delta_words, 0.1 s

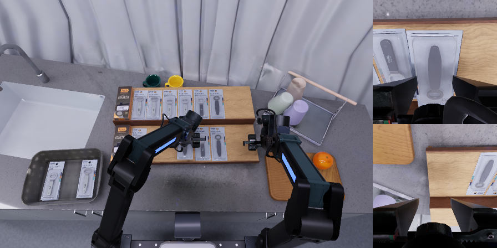R 283 859 374, 0 90 43, -100 0 1, 58. L -17 939 407, 2 97 23, -100 2 1, 52. Camera 1035, -1 88 47, 100 1 0

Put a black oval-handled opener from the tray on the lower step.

R close 1 L right 4 down 12 away 5 tipaway 1 ccw 1 tipleft 1 close 40
